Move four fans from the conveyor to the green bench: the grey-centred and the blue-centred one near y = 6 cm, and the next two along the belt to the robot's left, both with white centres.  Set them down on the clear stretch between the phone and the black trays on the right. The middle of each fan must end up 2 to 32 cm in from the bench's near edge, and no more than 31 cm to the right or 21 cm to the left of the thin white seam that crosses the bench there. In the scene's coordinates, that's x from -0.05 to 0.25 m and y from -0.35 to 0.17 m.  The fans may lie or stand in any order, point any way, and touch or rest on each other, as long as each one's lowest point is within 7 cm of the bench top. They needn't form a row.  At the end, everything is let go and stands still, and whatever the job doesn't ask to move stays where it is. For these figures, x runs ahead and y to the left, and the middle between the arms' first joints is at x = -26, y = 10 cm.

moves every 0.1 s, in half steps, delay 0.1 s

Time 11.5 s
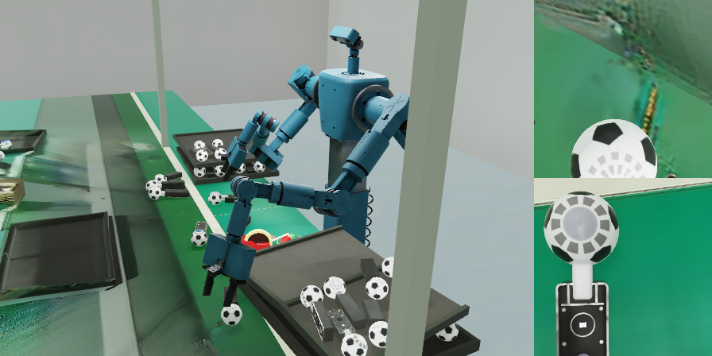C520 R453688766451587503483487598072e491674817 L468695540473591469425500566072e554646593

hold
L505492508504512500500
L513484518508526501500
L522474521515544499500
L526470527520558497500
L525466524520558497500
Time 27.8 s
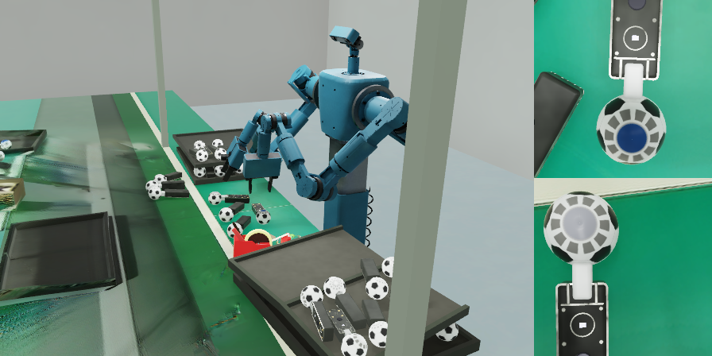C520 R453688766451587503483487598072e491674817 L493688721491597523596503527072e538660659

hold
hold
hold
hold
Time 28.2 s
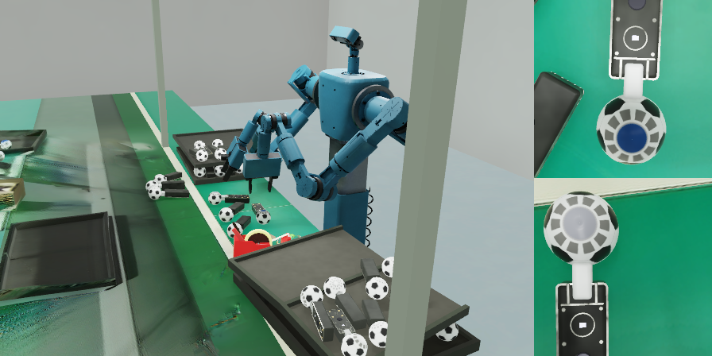C520 R453688766451587503483487598072e491674817 L493688721491597523596503527072e538660659

hold
hold
hold
hold
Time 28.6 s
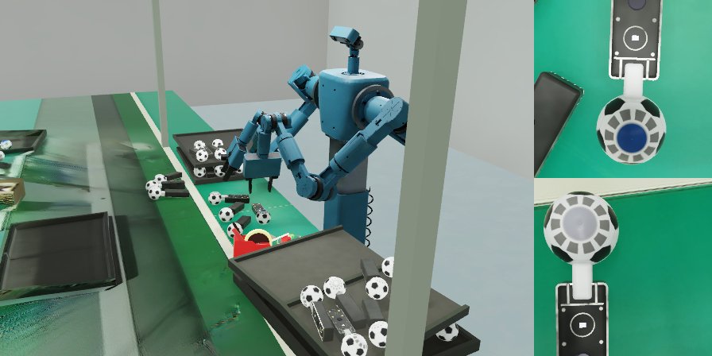C520 R453688766451587503483487598072e491674817 L493688721491597523596503527072e538660659

done
